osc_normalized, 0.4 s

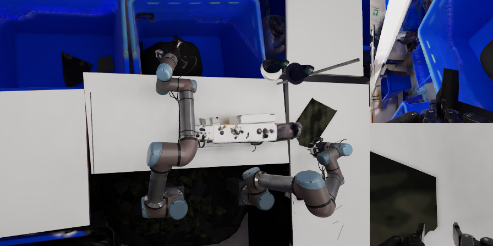R 318 -705 87, 0 0 -100, -95 31 0, 45. L 955 258 219, 72 -38 -58, -51 27 -82, 8. Camera 455 557 1648, 3 -22 -97, -2 -97 22

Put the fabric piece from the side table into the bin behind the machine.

[0.000, 0.000, 0.000, 0.000, 0.000, 0.000, -0.02, -0.026, 0.018, 0.022, 0.000, 0.000, 0.000, -0.03]
